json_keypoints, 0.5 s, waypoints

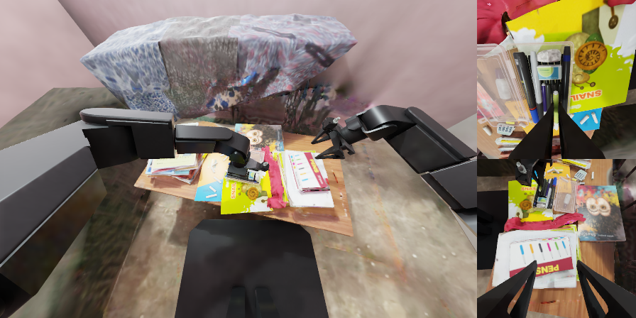R 497 -239 167, 3 58 -81, 100 -6 0, 63. L 456 41 62, -3 2 -100, -97 24 3, 7. Base. Camera 217 23 572, 51 4 -86, 2 -100 -4
{"right": {"points": [493.1, -308.2, 265.1, 455.8, -236.2, 167.5, 538.6, -240.9, 167.5]}, "left": {"points": [458.7, 38.4, 182.0, 442.6, 44.4, 62.5, 468.4, 38.1, 61.7]}, "base": [0.0, 0.0, 0.000]}

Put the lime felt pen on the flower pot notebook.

{"right": {"points": [493.0, -308.2, 265.1, 455.9, -236.1, 167.4, 538.5, -240.9, 167.6]}, "left": {"points": [492.5, 146.0, 259.3, 477.2, 147.2, 139.6, 501.2, 141.9, 139.0]}}
